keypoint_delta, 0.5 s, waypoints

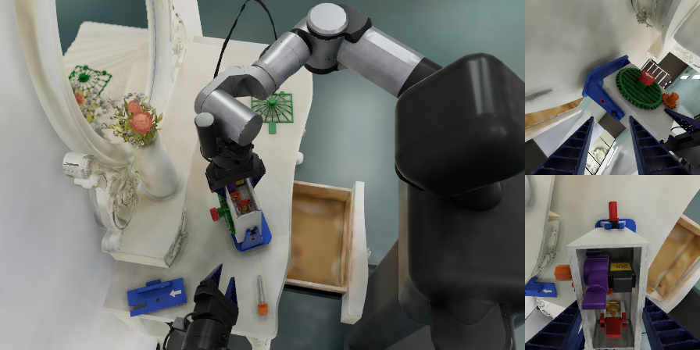R -58 915 476, -1 100 2, 94 0 34, 65. L -88 998 295, 10 46 88, -54 -72 43, 47. Camera 1124, 0 87 49, 100 0 0

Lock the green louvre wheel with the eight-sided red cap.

R500507500538500515460500486 L500500500497497502502503498
